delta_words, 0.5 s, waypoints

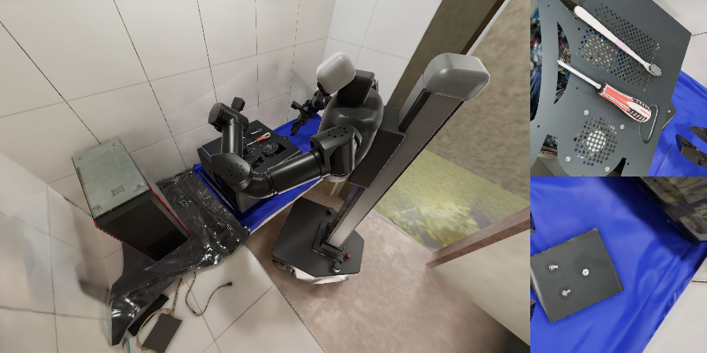R 204 853 1167, -46 88 8, 17 0 99, 55. L -100 632 813, 28 78 56, 89 0 -45, 92. Camera 944, 1 76 65, 100 -1 0

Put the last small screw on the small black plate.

R left 1 up 1 away 1 tipaway 0 close 1 L right 0 open 1
